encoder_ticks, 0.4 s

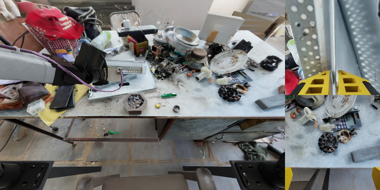R joints -13 77 99 -82 -7 -12, 280 -478 312, 51 0 -86, 1 -100 0, 93. L joints -41 108 65 -3 -28 65, 412 179 86, 78 -4 -63, -63 4 -78, 5. Camera 23 -3 440, 58 0 -82, 0 -100 0
1897,2926,3171,1114,1969,1908,93,1586,3282,2792,2018,1728,2782,5

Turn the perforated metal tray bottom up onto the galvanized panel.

1897,2926,3171,1114,1969,1908,93,1575,3319,2736,2090,1723,2762,4
